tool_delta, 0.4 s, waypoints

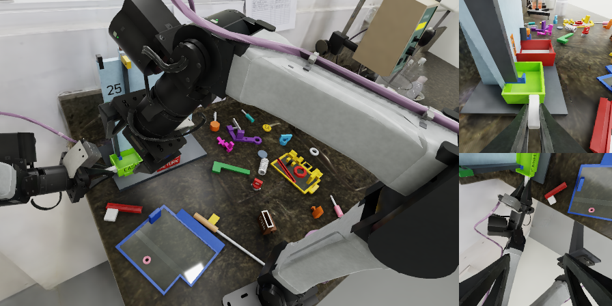R -101 338 276, -50 87 4, 70 43 -56, 65. L -194 561 384, 73 39 56, 61 0 -79, 12. Camera 597, 15 74 66, 98 -20 0

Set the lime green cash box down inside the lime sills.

R500500500500500500499 L521488512503504508498
